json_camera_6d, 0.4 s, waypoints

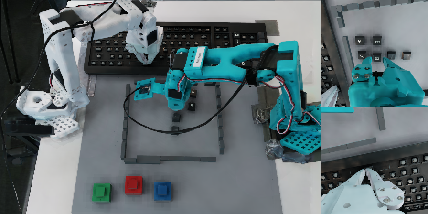R -45 -111 666, 1 42 91, -97 -20 11, 0. L 35 -15 623, 0 40 92, -13 91 -39, 20. Camera 582, -1 -42 -91
{"right": {"position": [-0.045, -0.111, 0.666], "rotation": [-0.228, 0.884, -0.407, -0.974, -0.201, 0.108], "gripper": 0.000}, "left": {"position": [0.035, -0.015, 0.623], "rotation": [0.992, 0.116, -0.048, -0.126, 0.911, -0.393], "gripper": 0.020}}

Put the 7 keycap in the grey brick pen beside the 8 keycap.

{"right": {"position": [-0.045, -0.111, 0.666], "rotation": [-0.229, 0.884, -0.407, -0.973, -0.202, 0.109], "gripper": 0.000}, "left": {"position": [0.036, -0.013, 0.623], "rotation": [0.992, 0.113, -0.054, -0.125, 0.910, -0.394], "gripper": 0.019}}
